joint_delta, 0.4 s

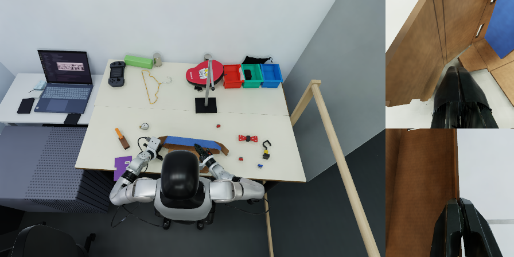R joints -12 -55 65 -28 -47 25 -20, 265 -45 102, 78 63 -4, 5 -1 100, 3. L joints 1 48 -16 -25 -39 40 -3, 294 145 27, 72 -36 -59, -46 -88 -3, 0. Camera -186 -34 1072, 49 1 -87, 3 -100 1

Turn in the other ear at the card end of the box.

R496498504495502494512497 L491484496460475544521500
